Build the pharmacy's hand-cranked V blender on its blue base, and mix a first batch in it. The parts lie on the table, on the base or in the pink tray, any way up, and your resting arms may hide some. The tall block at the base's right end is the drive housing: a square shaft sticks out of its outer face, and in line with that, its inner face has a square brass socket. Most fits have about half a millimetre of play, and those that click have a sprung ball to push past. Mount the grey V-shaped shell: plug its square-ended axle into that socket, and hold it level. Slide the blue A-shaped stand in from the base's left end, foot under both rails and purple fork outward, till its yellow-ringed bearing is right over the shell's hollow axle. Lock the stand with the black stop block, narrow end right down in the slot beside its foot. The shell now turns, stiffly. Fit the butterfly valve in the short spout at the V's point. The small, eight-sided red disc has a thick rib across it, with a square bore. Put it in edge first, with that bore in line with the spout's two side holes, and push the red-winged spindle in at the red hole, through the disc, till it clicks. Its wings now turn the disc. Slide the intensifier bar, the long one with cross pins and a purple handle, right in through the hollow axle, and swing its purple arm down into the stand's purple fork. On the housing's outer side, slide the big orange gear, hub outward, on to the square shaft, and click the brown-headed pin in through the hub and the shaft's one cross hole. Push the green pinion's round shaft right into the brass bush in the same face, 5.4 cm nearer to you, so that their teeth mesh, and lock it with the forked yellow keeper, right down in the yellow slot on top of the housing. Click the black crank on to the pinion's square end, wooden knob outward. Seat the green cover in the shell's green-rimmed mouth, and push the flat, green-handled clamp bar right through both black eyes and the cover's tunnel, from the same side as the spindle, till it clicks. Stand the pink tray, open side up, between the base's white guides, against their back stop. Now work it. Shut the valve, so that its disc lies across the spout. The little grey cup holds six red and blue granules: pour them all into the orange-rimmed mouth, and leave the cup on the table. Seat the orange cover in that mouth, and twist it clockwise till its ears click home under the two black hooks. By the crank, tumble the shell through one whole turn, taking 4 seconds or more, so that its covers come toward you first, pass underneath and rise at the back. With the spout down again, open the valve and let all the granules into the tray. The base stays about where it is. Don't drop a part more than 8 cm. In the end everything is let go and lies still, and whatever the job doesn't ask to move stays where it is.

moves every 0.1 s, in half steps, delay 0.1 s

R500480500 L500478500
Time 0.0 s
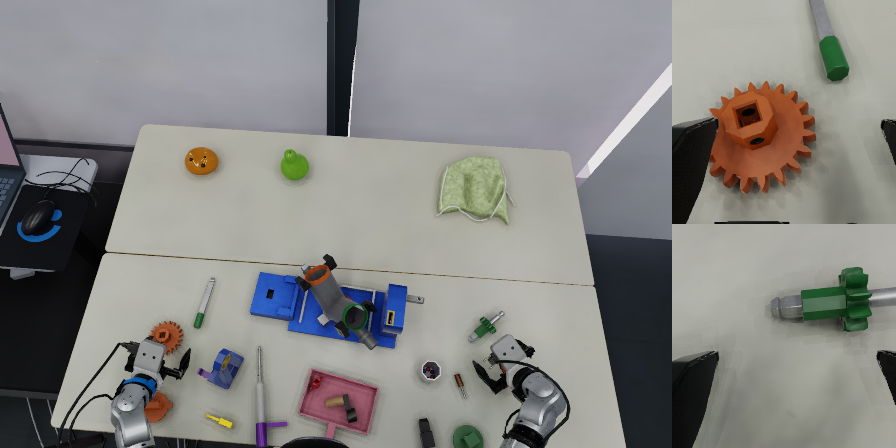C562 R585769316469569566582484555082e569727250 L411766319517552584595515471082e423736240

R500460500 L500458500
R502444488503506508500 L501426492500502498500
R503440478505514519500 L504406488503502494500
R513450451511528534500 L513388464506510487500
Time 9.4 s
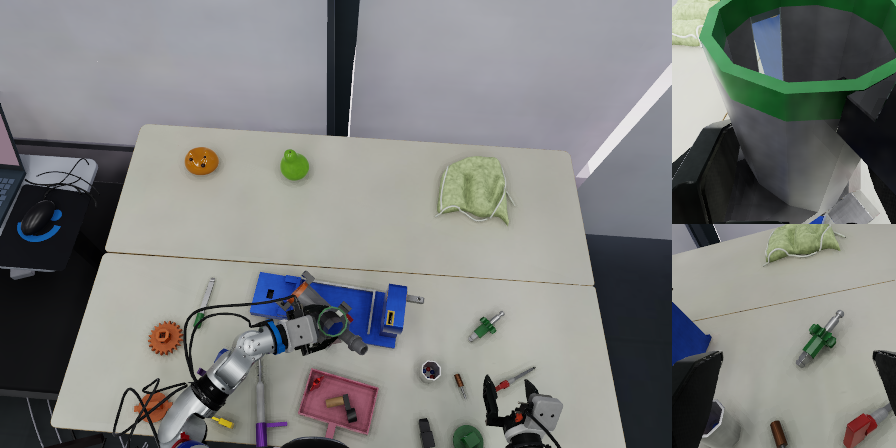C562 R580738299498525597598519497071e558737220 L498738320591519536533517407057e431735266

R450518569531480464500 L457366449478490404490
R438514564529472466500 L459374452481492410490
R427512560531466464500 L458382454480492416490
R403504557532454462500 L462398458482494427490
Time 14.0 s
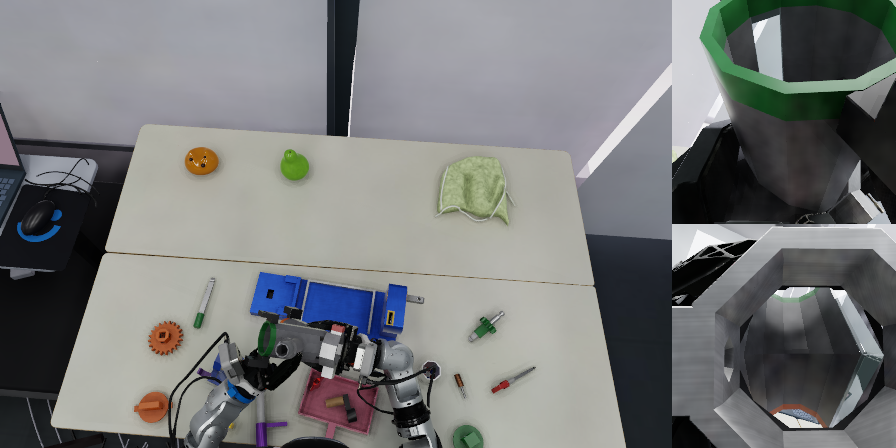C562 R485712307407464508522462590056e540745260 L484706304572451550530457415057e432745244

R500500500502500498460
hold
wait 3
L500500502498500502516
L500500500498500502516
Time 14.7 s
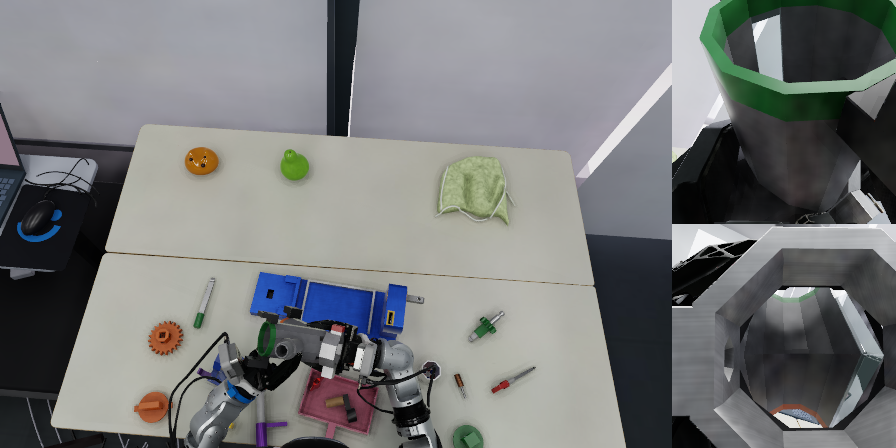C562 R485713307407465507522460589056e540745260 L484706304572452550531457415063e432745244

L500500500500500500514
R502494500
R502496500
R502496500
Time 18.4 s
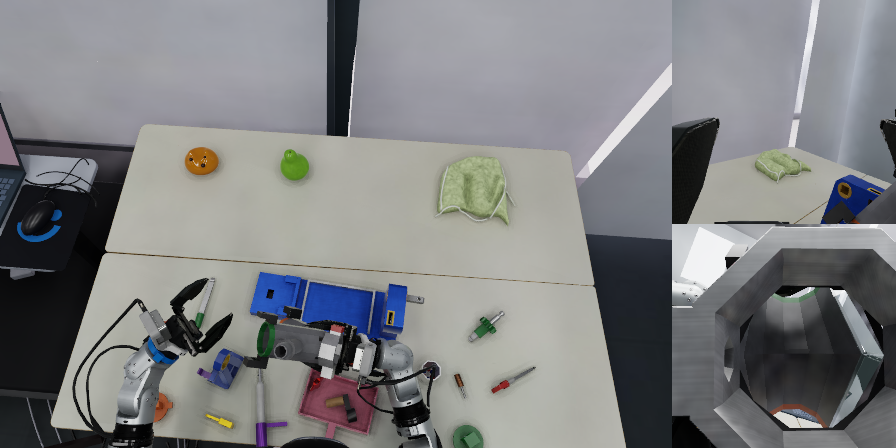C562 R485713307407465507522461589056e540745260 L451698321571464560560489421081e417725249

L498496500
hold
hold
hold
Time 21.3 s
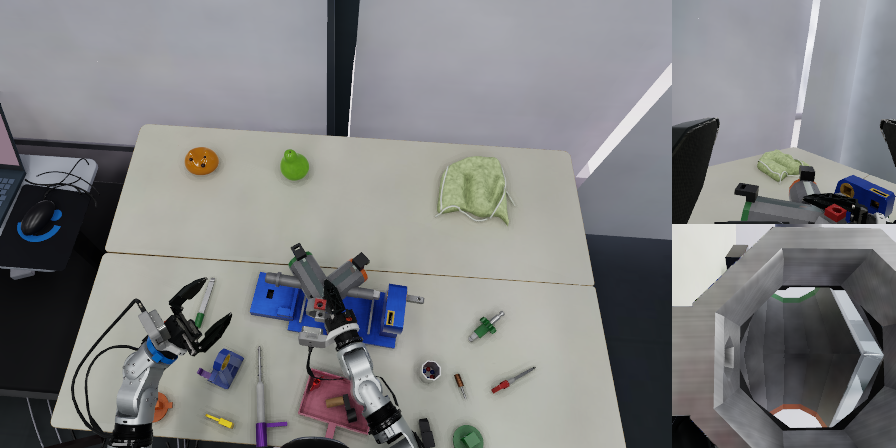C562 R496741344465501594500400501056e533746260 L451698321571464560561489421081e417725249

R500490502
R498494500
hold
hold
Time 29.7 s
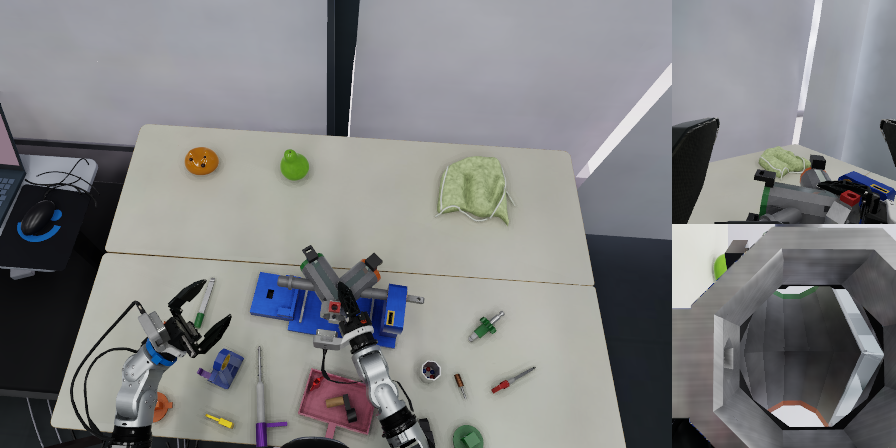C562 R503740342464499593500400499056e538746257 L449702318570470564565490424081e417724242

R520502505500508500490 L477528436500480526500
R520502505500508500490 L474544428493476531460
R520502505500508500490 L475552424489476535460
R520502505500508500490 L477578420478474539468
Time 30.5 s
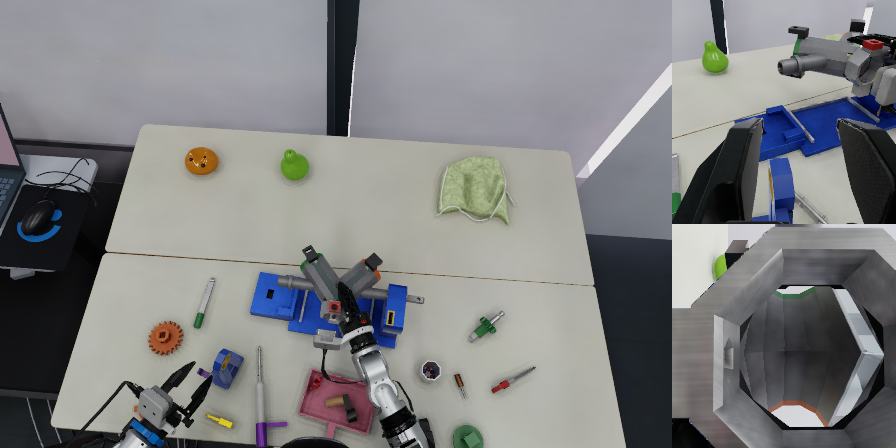C562 R503740342464499593500400499056e538746257 L441729294553517583584502446037e425719212

R520502505500508500490 L496626461453482532500
R520502505500508500490 L501618480458484524500
R520502505500508500490 L502612488461486519500
R520502505500508500490 L503590508470488510500
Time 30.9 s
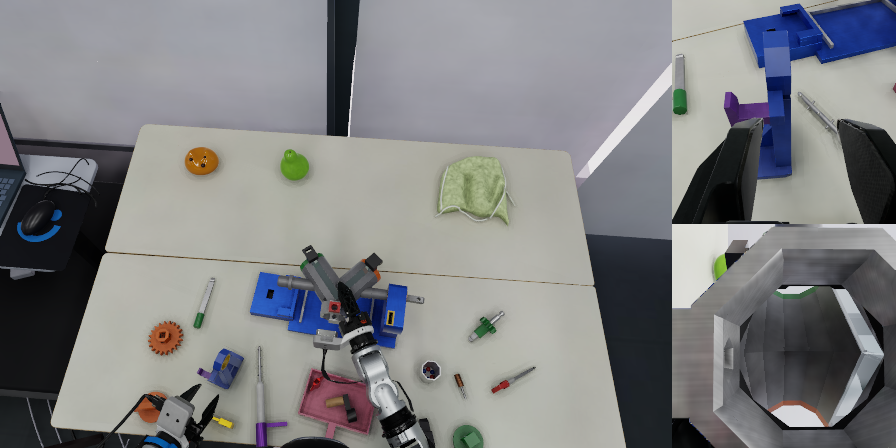C562 R503740342464499593500400499056e538746257 L441748291539544580589505454037e427718210

R520502505500508500490 L501574522479490503500
R520502505500508500490 L498548528490490497500
R520502505500508500490 L496532526497492492500
R520502505500508500490 L498520512497494493500
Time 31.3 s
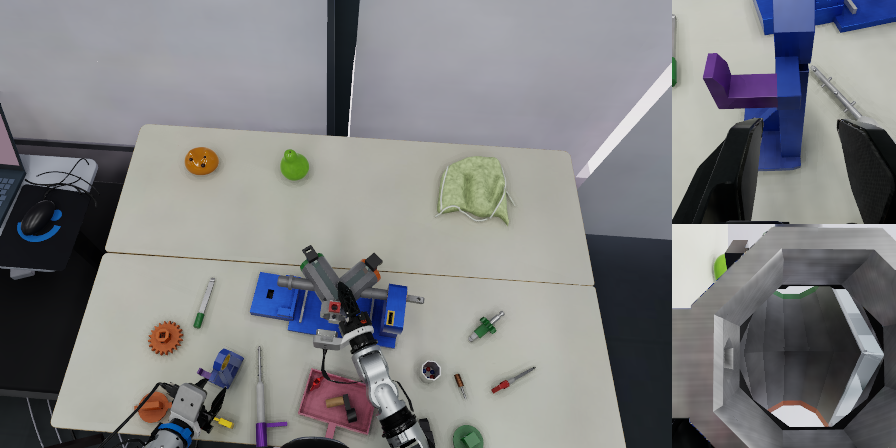C562 R503740342464499593500400499056e538746257 L441755297536548580591503458037e424722216

R520502505500508500490 L500514500
R520502505500508500490 L503512492
R520502505500508500490 L503510492
R520502505500508500490 L503508492
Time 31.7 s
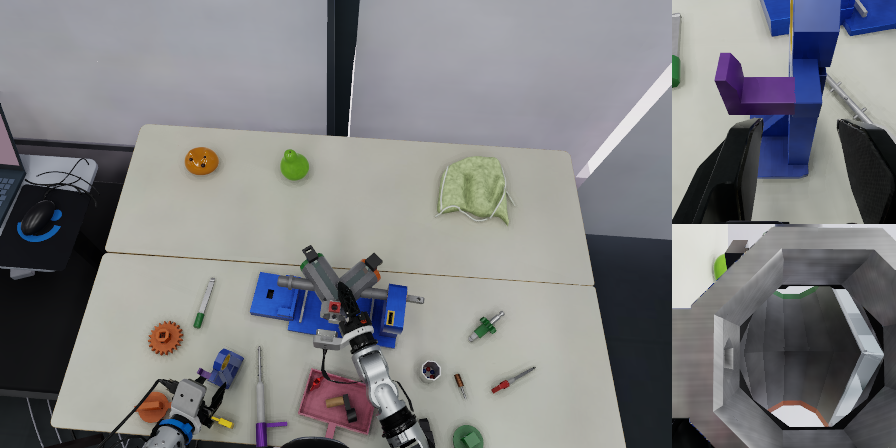C562 R503740342464499593500400499056e538746257 L441756298535548580591502459037e424724217

R520502505500508500490 L503508492
R520502505500508500490 L503506494
R520502505500508500490 L503504496
R520502505500508500490
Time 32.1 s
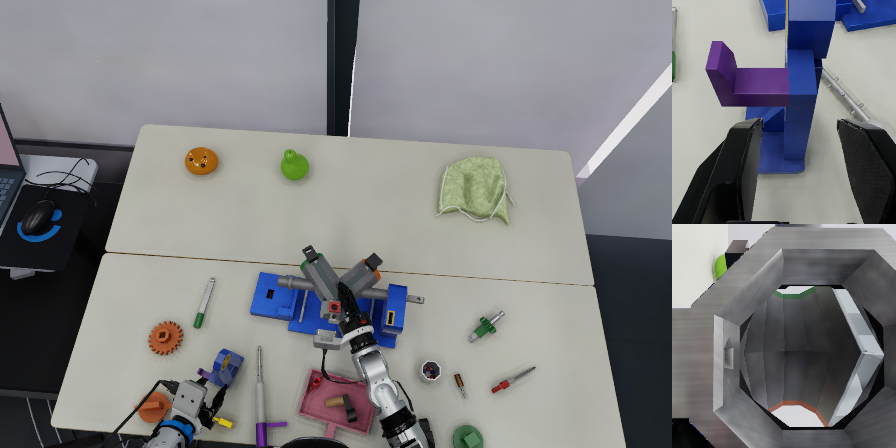C562 R503740342464499593500400499056e538746257 L441757297535549580591501459037e423724217

R520502505500508500490
R520502505500508500490
R520502505500508500490
R520502505500508500490 L506510515500502500500
R520502505500508500490 L514518530
R520502505500508500490 L515524537
R520502505500508500490 L512528530
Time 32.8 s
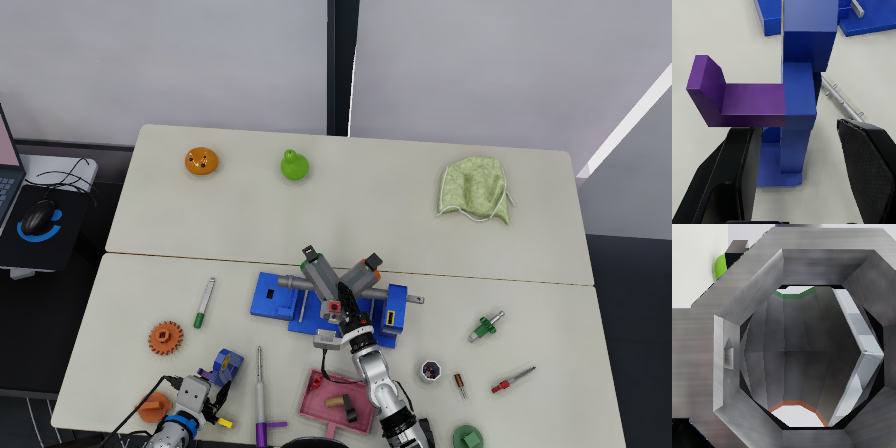C562 R503740342464499593500400499056e538746257 L443759301537548580591500458037e423726220

R520502505500508500490 L507524521
R520502505500508500490 L506518517
R520502505500508500490 L503512510500502502463
R520502505500508500490 L501506506502502502463
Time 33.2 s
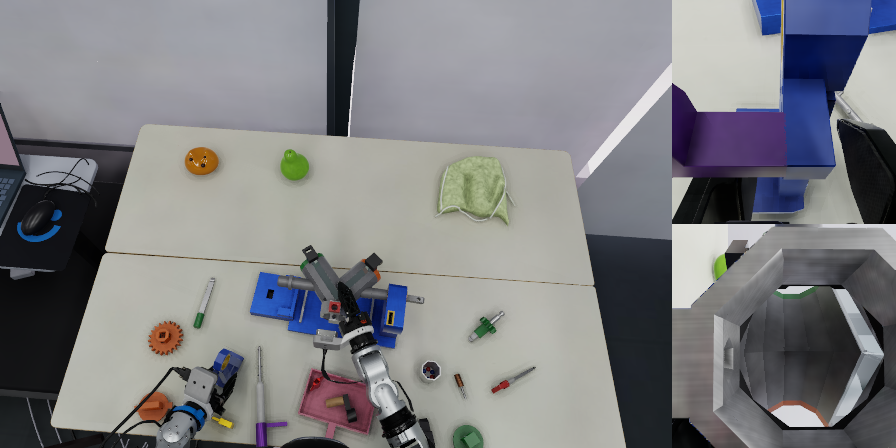C562 R503740342464499593500400499056e538746257 L445762304537549579591500458024e423729224

R520502505500508500490 L497502504502502502477
R520502505500508500490 L500498502502500502486
R520502505500508500490 L500498502500500502486
R520502505500508500490 L500498502500500502486
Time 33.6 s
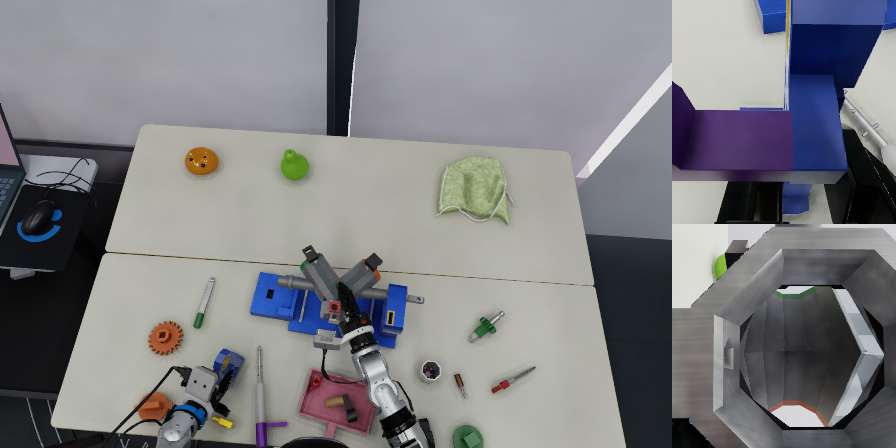C562 R503740342464499593500400499056e538746257 L444763304536549579591501458016e423729224

R520502505500508500490
R520502505500508500490
R520502505500508500490
R520502505500508500490
R520502505500508500490
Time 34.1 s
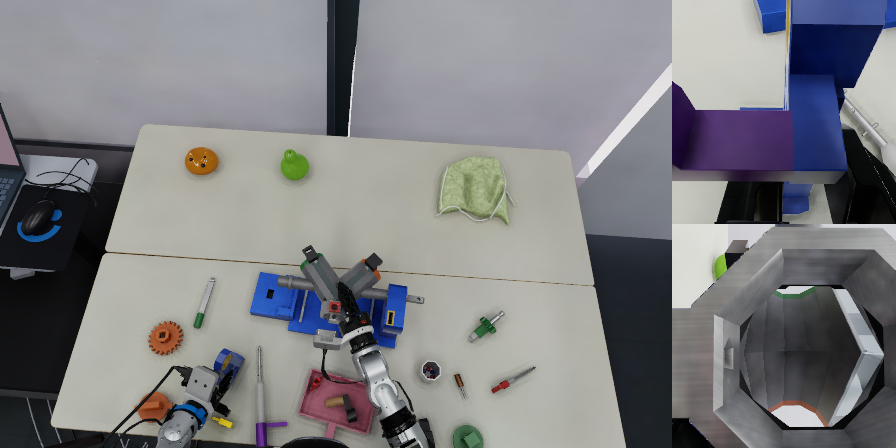C562 R503740342464499593500400499056e538746257 L445763304536549579591501458016e422729225

R520502505500508500490
R520502505500508500490
R520502505500508500490
R520502505500508500490 L500478500
R520502505500508500490 L500458500
R520502505500508500490 L493432517502492498490
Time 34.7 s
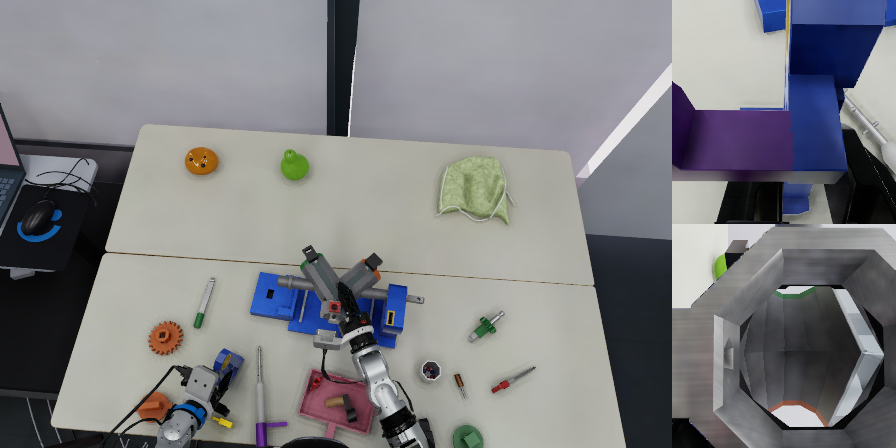C562 R503740342464499593500400499056e538746257 L444759305535550579591502458016e421728226

R520502505500508500490 L485420534506484499490
R520502505500508500490 L477434563506474499490
R520502505500508500490 L474456583506466499490
R520502505500508500490 L487484591501466496490
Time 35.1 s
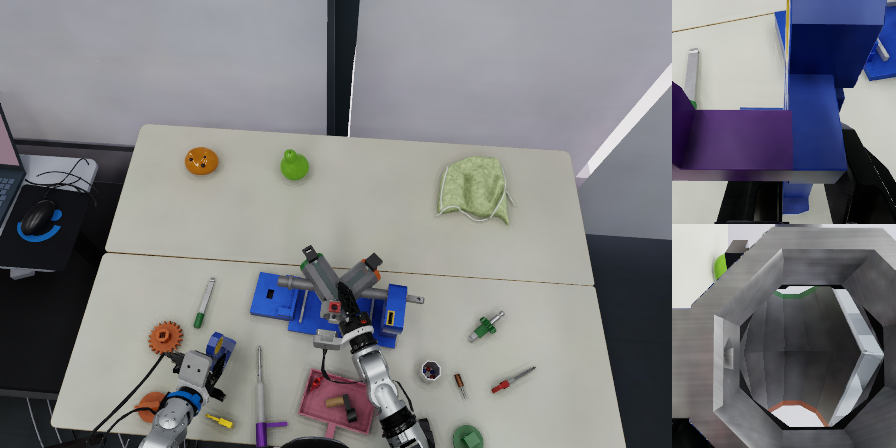C562 R503740342464499593500400499056e538746257 L442747315525545585595505469016e419727233

R520502505500508500490 L498510581495470493490
R520502505500508500490 L520522574491478493490
R520502505500508500490 L530526571491482495490
R520502505500508500490 L552524570488488496490
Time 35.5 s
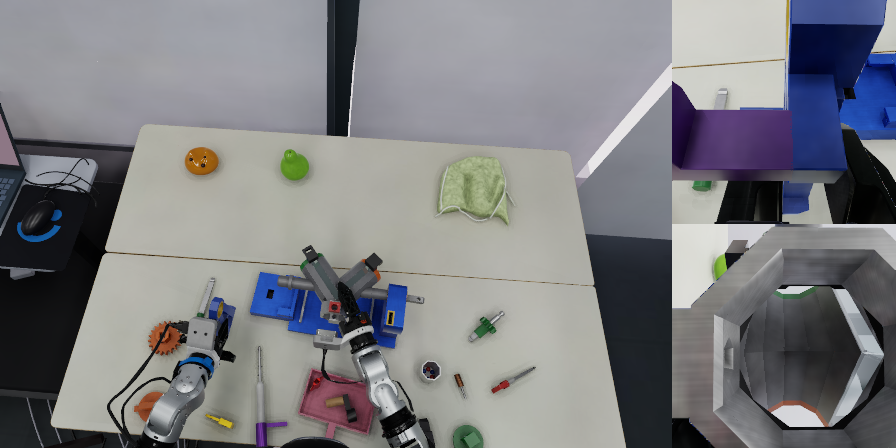C562 R503740342464499593500400499056e538746257 L444747330515545588599501483016e421731250

R520502505500508500490 L563524570488492498490
R520502505500508500490 L572522561488496500490
R520502505500508500490 L571524555489498505490
R520502505500508500490 L562526543493500507490
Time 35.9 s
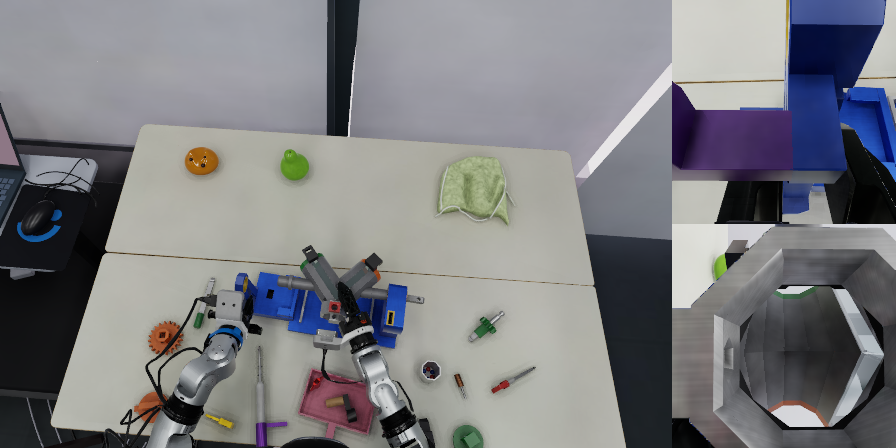C562 R503740342464499593500400499056e538746257 L457749341514550586599499485016e429735265

R520502505500508500490 L551528536497502508490
R520502505500508500490 L533530525499502506490
R520502505500508500490 L523526520
R520502505500508500490 L512510514
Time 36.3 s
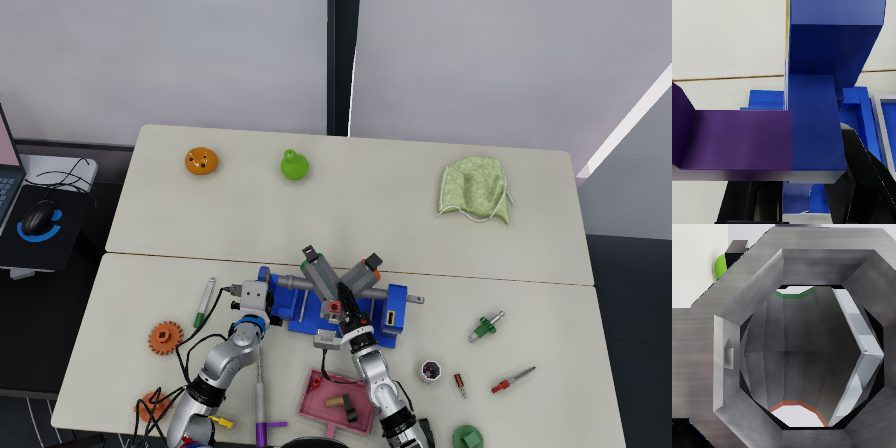C562 R503740342464499593500400499056e538746257 L463756345512554584599502485016e435736271

R520502505500508500490 L510496512
R520502505500508500490 L507492507
R520502505500508500490 L507492505
R520502505500508500490 L507492505
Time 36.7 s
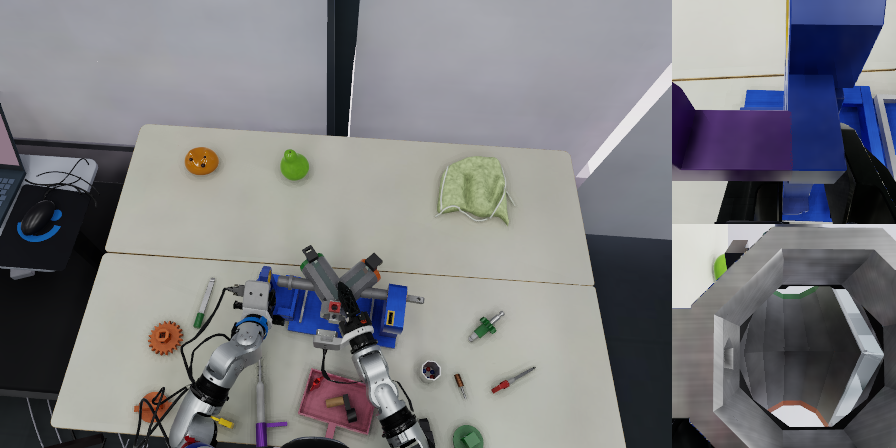C562 R503740342464499593500400499056e538746257 L464756346512552584599502485016e436737271

R520502505500508500490 L507492505
R520502505500508500490 L505492505
R520502505500508500490 L503492505
R520502505500508500490 L501494504
R520502505500508500490 L502496502
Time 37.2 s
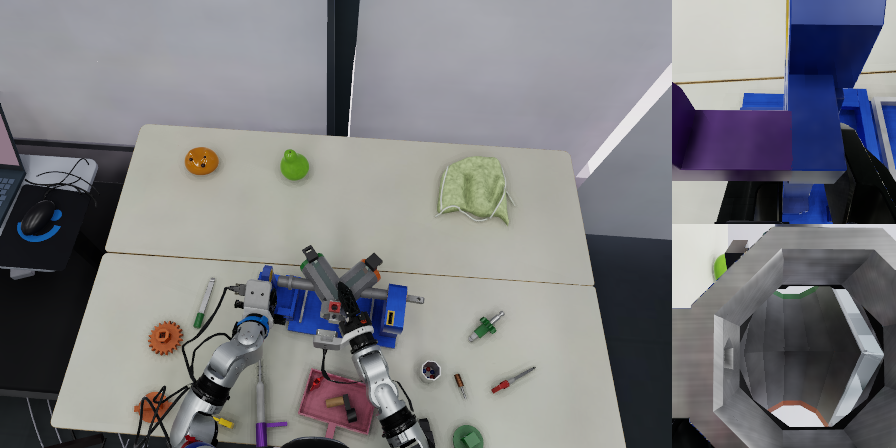C562 R503740342464499593500400499056e538746257 L464756346512552585599503485016e436736271

R520502505500508500490
R520502505500508500490
R520502505500508500490
R520502505500508500490
R512502504500508498490 L506500501502502500490
R505502505500508498490 L512504502504502499490
R507502505500508498490 L514504504506504499490
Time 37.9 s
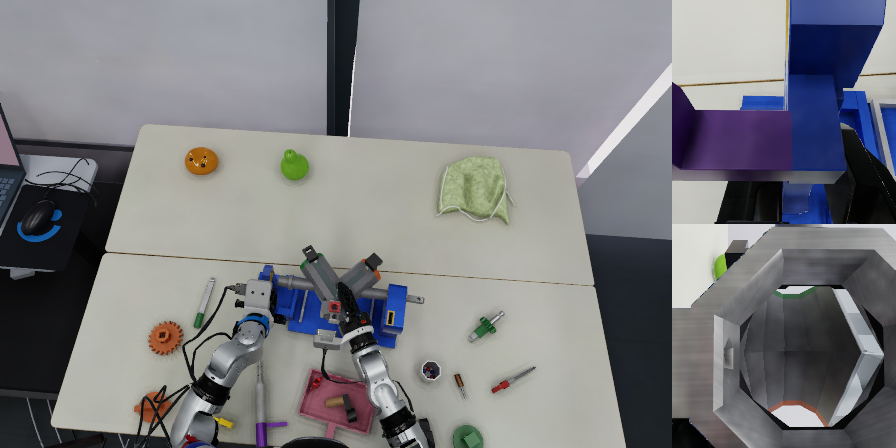C562 R503740342465500594500400500056e538746258 L465756347513551585599503484016e436737271

R508502503500508498490 L510506503507504497490
R508502501 L502508500
R508502501 L500508498
R508502501 L500506498
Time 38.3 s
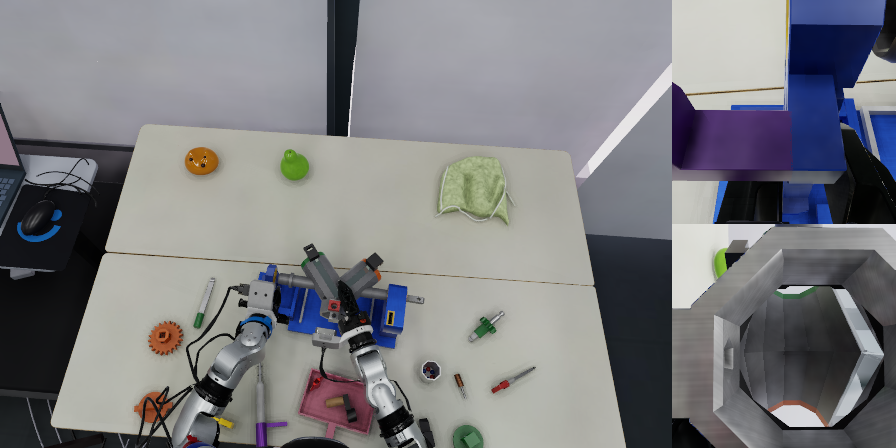C562 R503740343466500594500400500056e538746258 L467756347515547587598502482016e436737271

R508502501 L498506498
R508502501 L498506498
R508502501 L498506498
R508502501 L498506498
R508502501 L498504498
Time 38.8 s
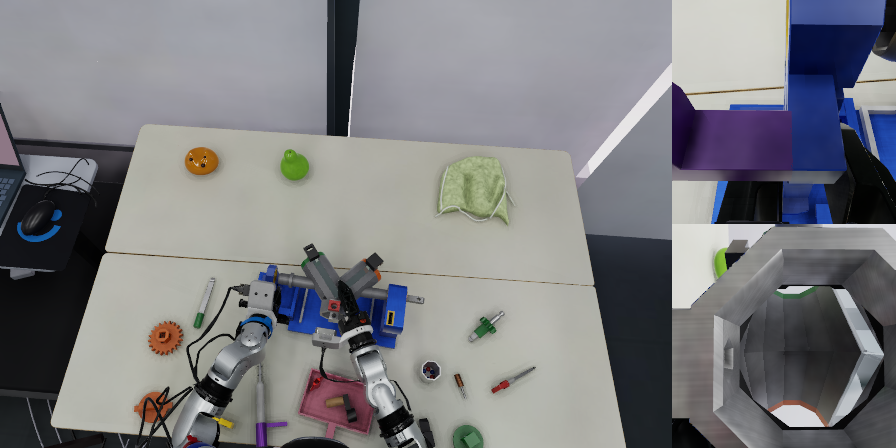C562 R503740343466500594500400500056e538746258 L467756347515548587598502482016e436737271

R508502501
R508502501
R508502501
R508502501 L500500500498500502490
R508502501 L500500500496500501490
R508502501
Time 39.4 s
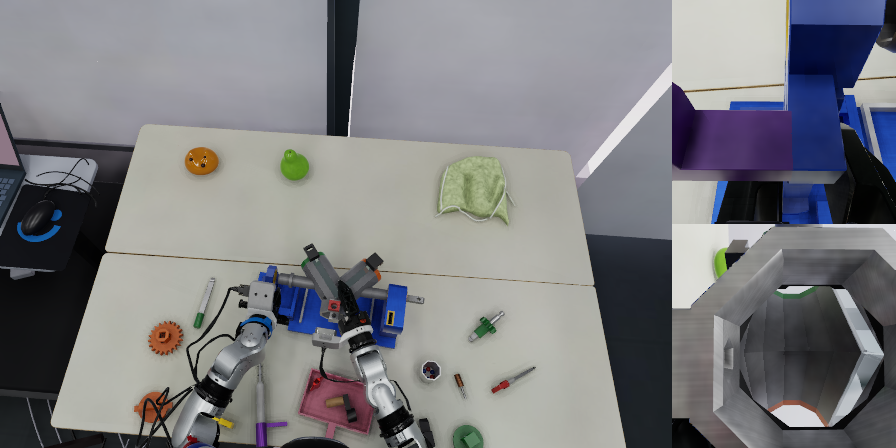C562 R503740343466500594500400500056e538746258 L467757347515549586598502482016e436737271

R508502501
R508502501
R508502501
R508502501
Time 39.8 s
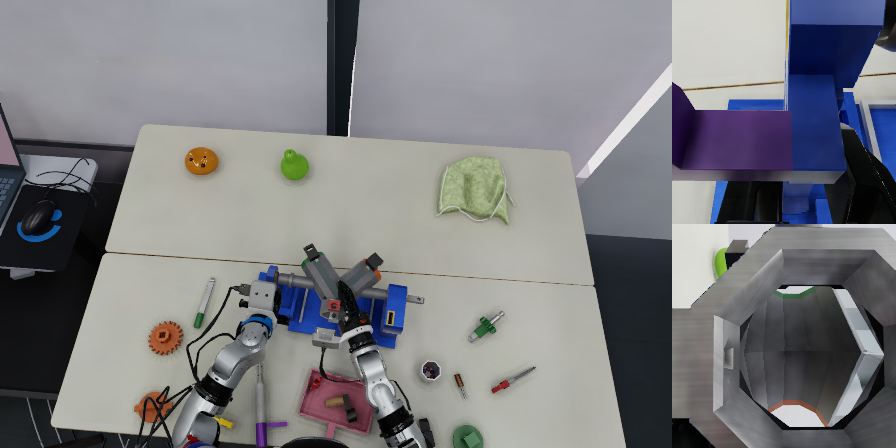C562 R503740343466500594500400500056e538746258 L467757347515550586598502482016e437737271

R508502501
R508502501
R508502501
R508502501 L500500500
R508502501 L504500501498498502490
R508502501 L506500499
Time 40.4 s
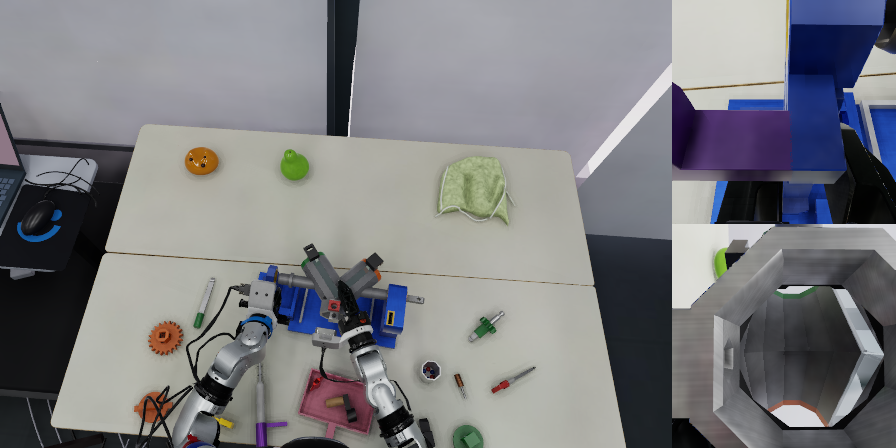C562 R503740343466500594500400500056e538746258 L467756347514550586598502482016e437737271

R508502501 L510502497
R508502501 L513502496
R508502501 L519500495500502498490
R508502501 L521500495
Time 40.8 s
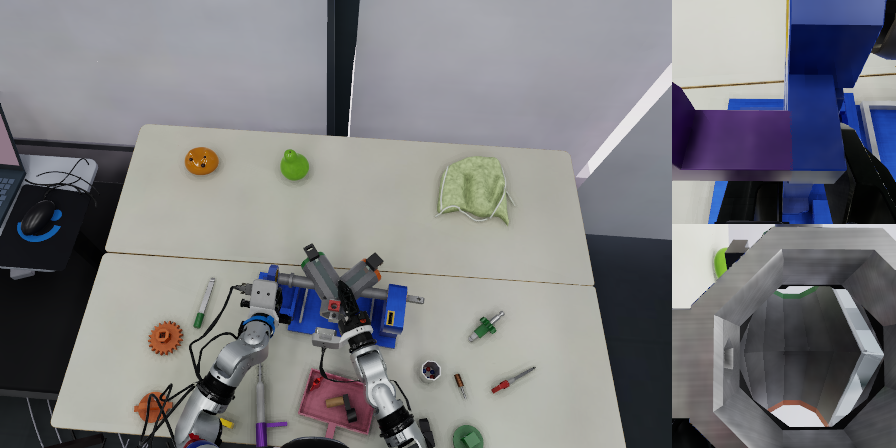C562 R503740343466500594500400500056e538746258 L468756347513551585599503483016e438737272

R508502501 L523500495500504498490
R508502501 L523500495500506498490
R508502501 L525500496501506496490
R508502501 L529500494501506496490
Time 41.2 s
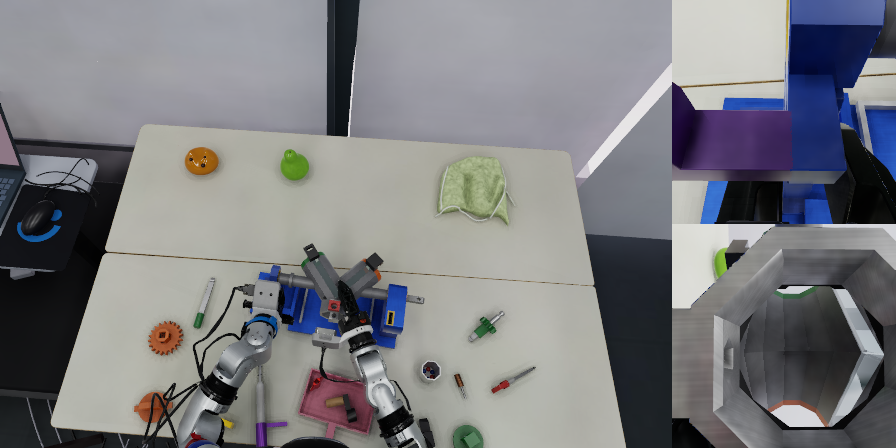C562 R503740343466500594500400500056e538746258 L469757347512551585599503484016e439738272

R508502501 L533500493501506496490
R508502501 L540500492501508496490
R508502501 L542498492501508496490
R508502501 L542498492501510496490
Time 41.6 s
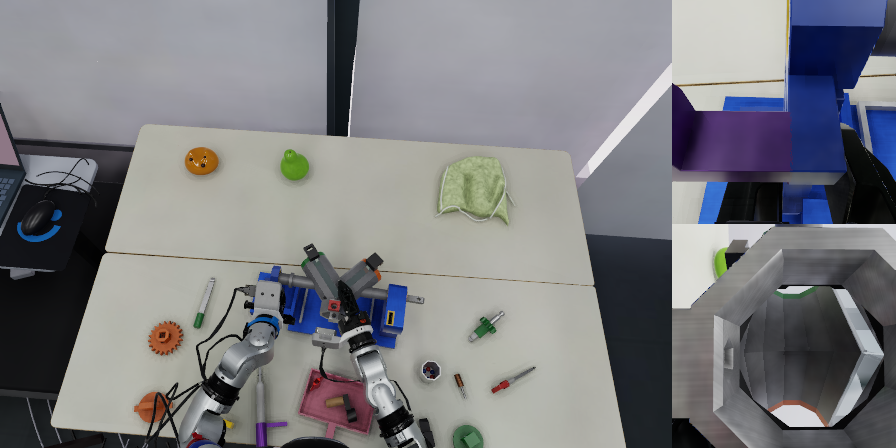C562 R503740343466500594500400500056e538746258 L469757346509550586599504488016e439738272

R508502501 L546498490499512496490
R508502501 L500500500500500500490
R508502501
R508502501 L506500499
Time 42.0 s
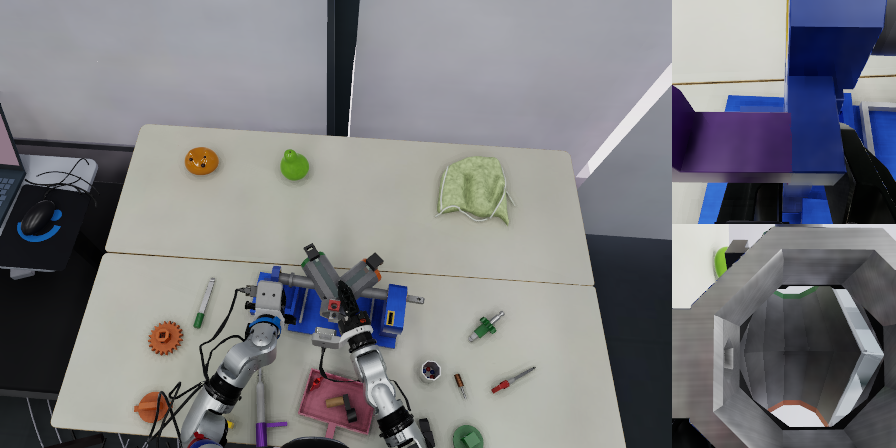C562 R503740343467500594500400500056e538746258 L469757346508551586599505488016e440738272

R508502501 L508500499
R508502501 L508500499
R508502501 L502500500498506498490
R508502501 L496500501499510496490
R508502501 L492500501497512495490
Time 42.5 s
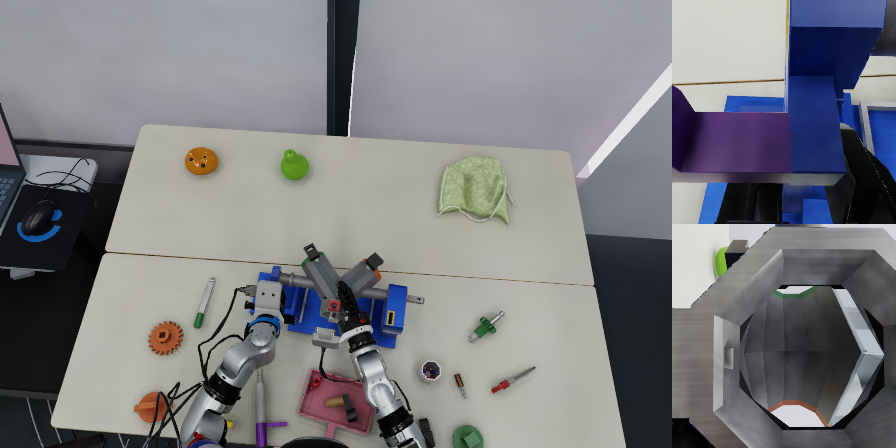C562 R503740343467500594500400500056e538746258 L469757347511551585599504485016e439738272

R508502501 L488500502497508495490
R508502501 L492500501
R508502501 L496502499
R508502501
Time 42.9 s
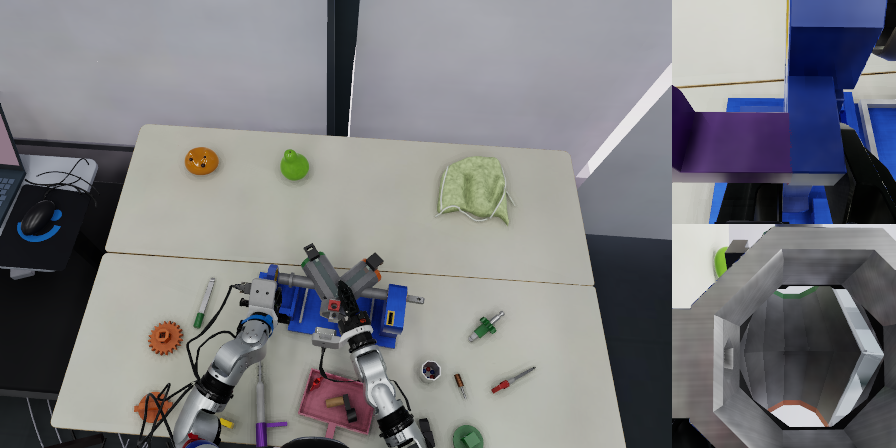C562 R503740343467500594500400500056e538746258 L467756347515552584598501482016e437737272

R508502501
R508502501
R508502501
R508502501
R508502501
R508502501 L496504499
R508502501 L494504499500498502490
R508502501 L496504499
R508502501 L496502499
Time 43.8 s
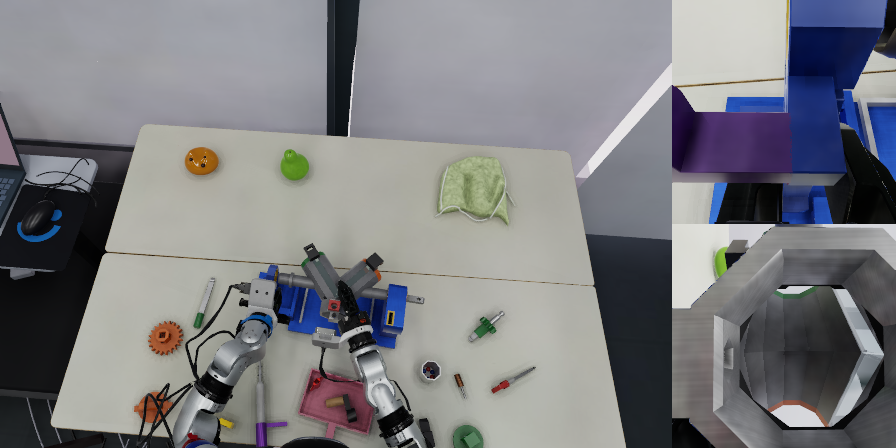C562 R503740343467500594500400500056e538746258 L467757347515552584598501482016e437737272

R508502501
R508502501
R508502501
R508502501
R508502501
R508502501
R508502501 L502502500
R508502501 L502502498
R508502501 L506502499
R508502501 L510502497
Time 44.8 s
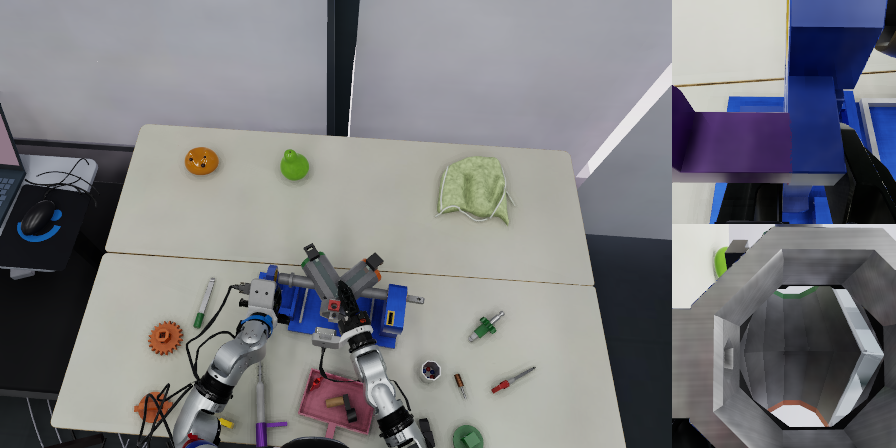C562 R503740343467500594500400500056e538746258 L467757347514552584598501483016e437737272

R508502501 L515502496
R508502501 L519502497
R508502501 L517502496
R508502501 L519502497500504500490
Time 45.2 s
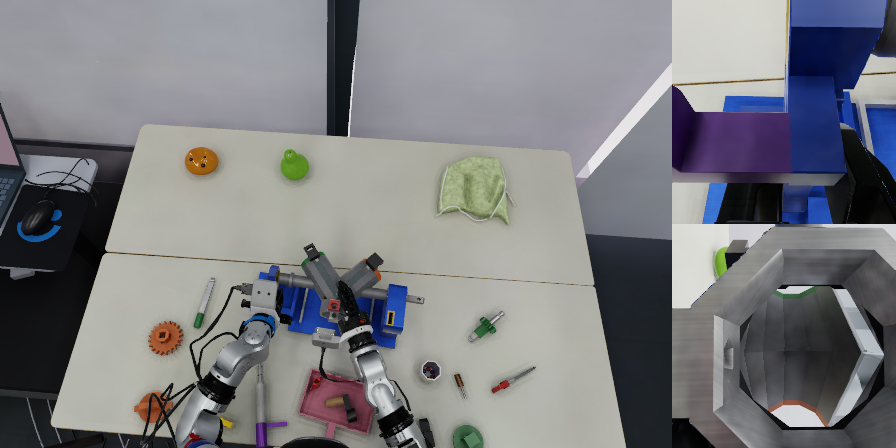C562 R503740343467500594500400500056e538746258 L468757346513552585599502484016e438737272

R508502501 L521502495
R508502501 L523502495500506498490
R508502501 L527502494498508498490
R508502501 L531502494498508498490
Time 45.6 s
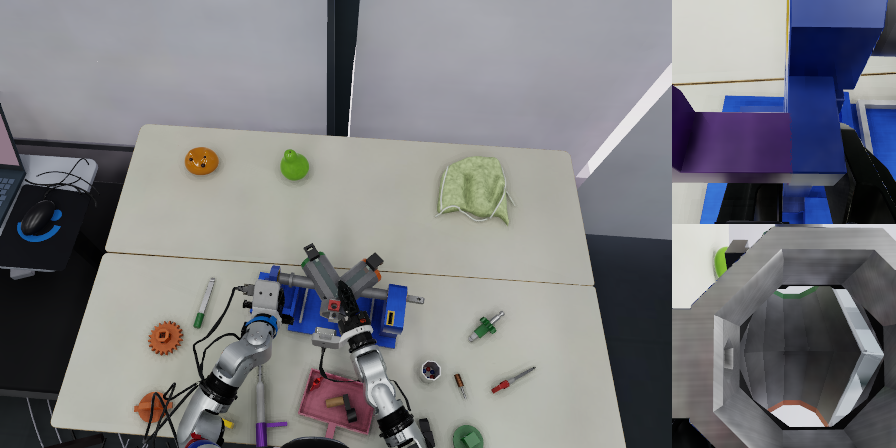C562 R503740343467500594500400500056e538746258 L468757346512551585599503485016e439738272

R508502501 L533502493498508498490
R508502501 L537500493499508496490
R508502501 L540500492499508496490
R508502501 L542500492499510496490
